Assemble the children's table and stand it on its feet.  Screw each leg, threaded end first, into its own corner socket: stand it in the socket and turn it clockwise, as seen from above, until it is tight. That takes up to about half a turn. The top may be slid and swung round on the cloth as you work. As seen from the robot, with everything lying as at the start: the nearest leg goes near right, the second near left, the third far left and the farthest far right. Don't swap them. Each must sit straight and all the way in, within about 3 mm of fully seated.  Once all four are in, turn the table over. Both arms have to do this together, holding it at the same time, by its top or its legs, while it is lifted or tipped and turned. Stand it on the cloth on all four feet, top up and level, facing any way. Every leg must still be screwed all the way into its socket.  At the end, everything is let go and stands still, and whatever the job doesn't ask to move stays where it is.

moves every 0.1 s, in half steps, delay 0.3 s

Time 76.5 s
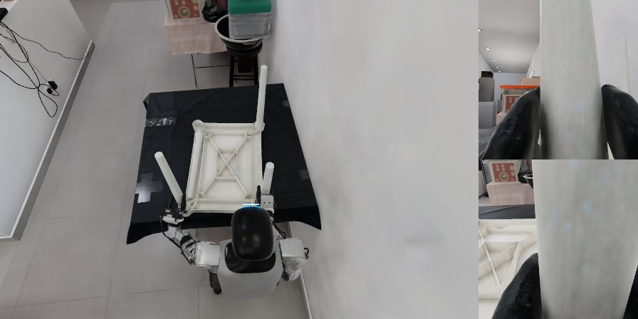C557 R520740375508504600599493492036e544759294 L430746369516442580597494477038e452752309

L508514494490520496490
L508512498492518496490
L508512502494508498490e494496502
L510512502494506498490
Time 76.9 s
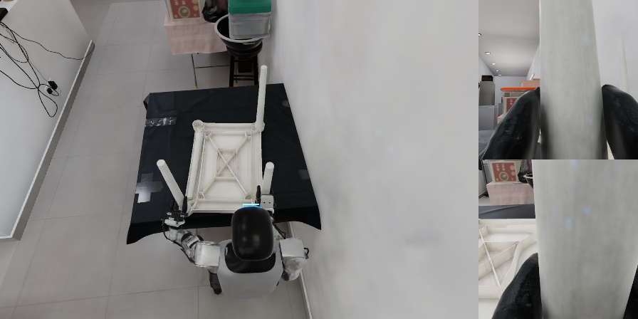C557 R520740375508504600599493492036e544759294 L431749367517441579597495475038e452751313

L508512504494504498490
L508512502494504496490
L508512502496504496490
L506510502496504496490
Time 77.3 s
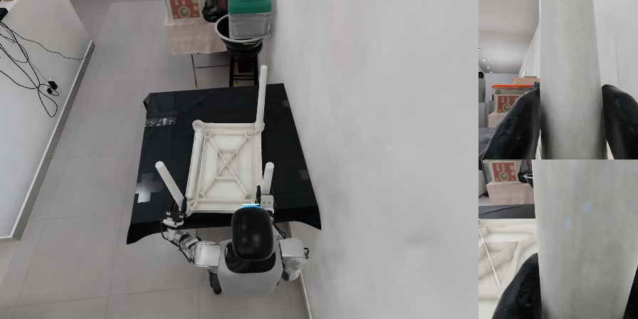C557 R520740375508504600599493492036e544759294 L431749367520442579596495472038e450750312

L504510500
L504508500
L506508500
L504508500
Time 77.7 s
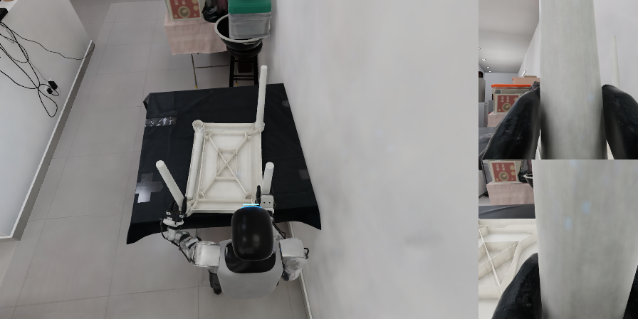C557 R520740375508504600599493492036e544759294 L431749367520442579596495472038e450750312

L504506500
L504508500
L504508500
L504508500
